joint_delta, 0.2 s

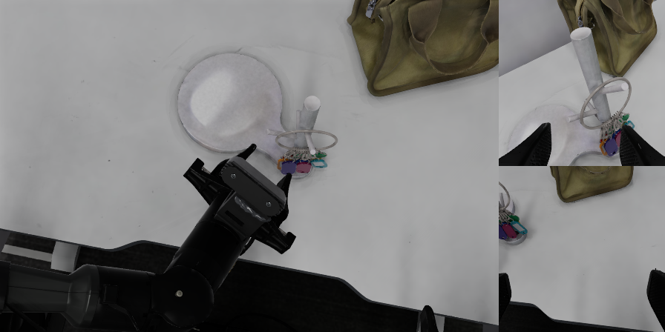R joints 1 -1 -26 10 64 -5, 104 -268 231, 84 18 -52, 16 -98 -8, 99. L joints -81 88 -52 78 56 -93, 233 -3 229, 84 -26 -47, -41 -88 -25, 49. Camera 26 -25 938, 28 6 -96, 20 -98 0

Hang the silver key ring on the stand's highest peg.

L466476486463542530501
